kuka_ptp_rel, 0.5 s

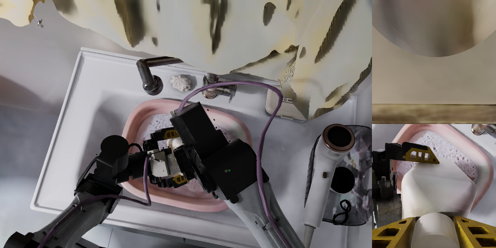R joints 45 95 104 -79 3 9, 260 15 287, 29 23 -93, 58 -81 -1, 35. L joints -13 73 20 33 46 33, 282 45 170, 47 -85 -24, -87 -40 -30, 80. Camera 58 -4 1085, 31 6 -95, 20 -98 0

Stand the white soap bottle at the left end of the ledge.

R: PTP_REL {A1 -0.38, A2 -0.42, A3 -0.56, A4 0.15, A5 -0.21, A6 29.77}
R: GRIP(0.0)
L: PTP_REL {A1 -0.23, A2 -0.27, A3 0.18, A4 -0.66, A5 0.51, A6 0.30}
L: GRIP(39.6)
